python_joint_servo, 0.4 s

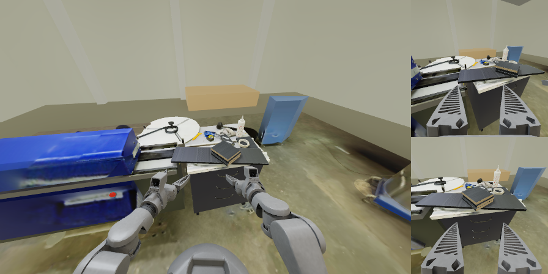R joints -82 1 -13 -149 -5 -62 -6, 478 -150 129, 82 4 -57, 5 -100 0, 119. L joints 97 6 0 -146 -2 30 -6, 458 180 158, 91 -16 -37, -17 -99 0, 119. Base. Camera 55 23 682, 82 2 -57, 3 -100 1
right.servo_j([-1.426, 0.022, -0.228, -2.595, -0.084, -1.087, -0.112])
right.gripper.move(0.119)
left.servo_j([1.702, 0.098, -0.004, -2.542, -0.031, 0.517, -0.106])
left.gripper.move(0.119)
base.move(0.000, 0.000, 0.000)

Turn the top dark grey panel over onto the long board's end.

base.move(0.019, 0.004, 0.000)
